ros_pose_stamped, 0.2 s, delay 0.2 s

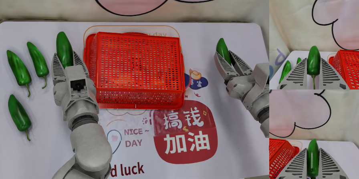R 561 -332 124, 87 -1 -50, -2 -100 -1, 38. L 606 160 125, 87 12 -49, 8 -99 -10, 40. Camera 328 129 799, 23 -21 -95, -17 -97 18
right_pose: {position: {x: 0.5611, y: -0.3324, z: 0.1242}, orientation: {x: 0.866, y: -0.008, z: 0.500, w: 0.002}}
right_gripper: {position: 0.0377}
left_pose: {position: {x: 0.6060, y: 0.1597, z: 0.1246}, orientation: {x: -0.862, y: -0.011, z: -0.503, w: 0.062}}
left_gripper: {position: 0.0404}

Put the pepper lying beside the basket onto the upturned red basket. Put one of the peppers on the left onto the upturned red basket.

right_pose: {position: {x: 0.5628, y: -0.2344, z: 0.1442}, orientation: {x: 0.860, y: -0.003, z: 0.511, w: 0.000}}
right_gripper: {position: 0.0342}
left_pose: {position: {x: 0.5917, y: 0.0625, z: 0.1450}, orientation: {x: -0.853, y: 0.094, z: -0.514, w: -0.004}}
left_gripper: {position: 0.0370}
